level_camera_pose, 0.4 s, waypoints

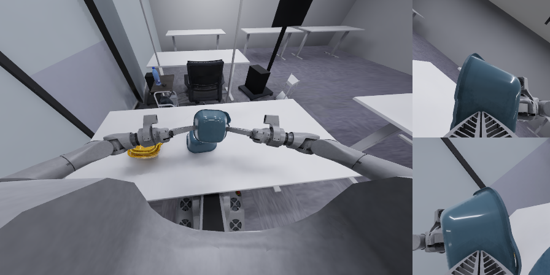R 107 410 388, -96 3 27, 23 62 75, 0. L -67 402 390, 96 3 29, 25 -61 -75, 0. Base. Head 0 51. Camera 672, -1 77 63, 100 1 0
R527602347404503527523562575000 L483600348596503529525439425000 B500500500 E500500

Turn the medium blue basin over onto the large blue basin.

R525606357407511535529580553000 L481605356591509541531420448000 B500500535 E500499
